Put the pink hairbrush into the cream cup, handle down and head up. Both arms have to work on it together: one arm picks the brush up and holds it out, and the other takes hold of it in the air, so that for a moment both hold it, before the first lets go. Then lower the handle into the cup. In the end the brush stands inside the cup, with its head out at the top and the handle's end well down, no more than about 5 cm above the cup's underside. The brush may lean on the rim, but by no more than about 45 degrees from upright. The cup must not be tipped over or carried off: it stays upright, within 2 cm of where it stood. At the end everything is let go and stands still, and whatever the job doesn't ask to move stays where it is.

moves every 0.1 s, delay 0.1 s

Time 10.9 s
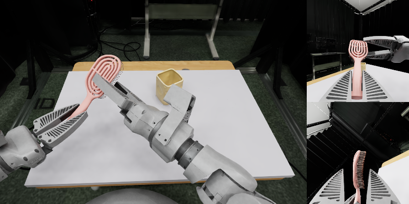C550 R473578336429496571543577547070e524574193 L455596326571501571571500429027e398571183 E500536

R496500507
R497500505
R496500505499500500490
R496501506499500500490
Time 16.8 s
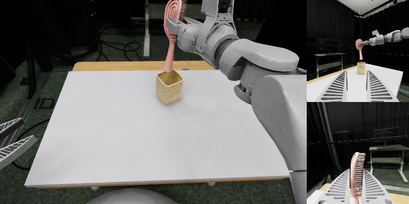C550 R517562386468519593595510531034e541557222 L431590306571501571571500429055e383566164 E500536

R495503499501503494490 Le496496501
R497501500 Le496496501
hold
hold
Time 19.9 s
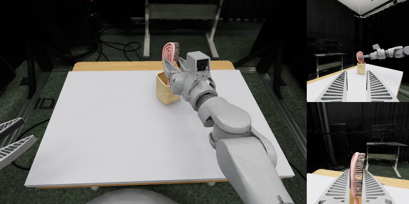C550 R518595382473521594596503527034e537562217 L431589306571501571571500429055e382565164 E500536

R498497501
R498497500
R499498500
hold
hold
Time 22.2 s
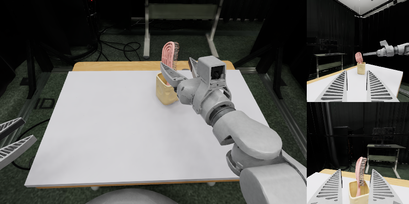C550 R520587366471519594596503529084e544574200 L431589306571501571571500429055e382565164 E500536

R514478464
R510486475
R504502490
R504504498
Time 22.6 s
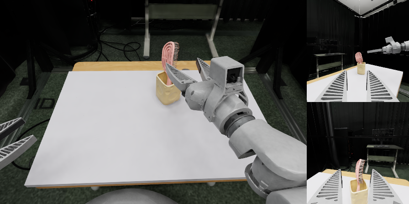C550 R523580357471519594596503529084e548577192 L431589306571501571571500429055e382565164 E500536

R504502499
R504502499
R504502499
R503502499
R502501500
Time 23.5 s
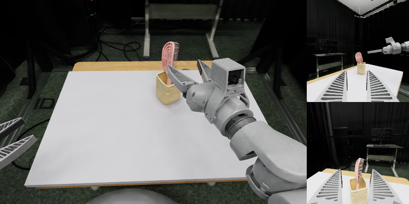C550 R524581356472520594596503528084e548577192 L431589306571501571571500429055e382565164 E500536

hold
hold
hold
hold
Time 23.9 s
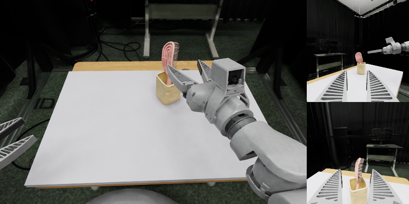C550 R524581356472520594596503528084e548577192 L431589306571501571571500429055e382565164 E500536

hold
hold
hold
hold
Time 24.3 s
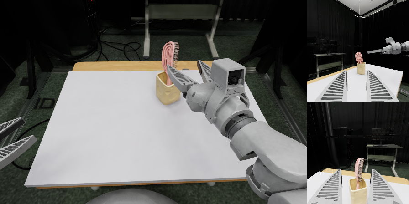C550 R524581356472520594596503528084e548577192 L431589306571501571571500429055e382565164 E500536

done
